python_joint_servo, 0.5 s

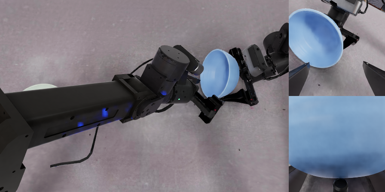R joints -3 146 118 -72 -51 -105, 457 -194 13, -9 78 -62, 99 10 -2, 89. L joints -44 122 83 6 19 -4, 384 -136 92, 33 -78 -54, -81 -53 26, 89. Camera 79 4 604, 49 3 -87, 5 -100 0
right.servo_j([-0.054, 2.553, 2.056, -1.256, -0.894, -1.829])
right.gripper.move(0.089)
left.servo_j([-0.763, 2.134, 1.443, 0.105, 0.334, -0.063])
left.gripper.move(0.089)

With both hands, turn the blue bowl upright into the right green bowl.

right.gripper.move(0.088)
left.servo_j([-0.757, 2.121, 1.452, 0.125, 0.378, -0.067])
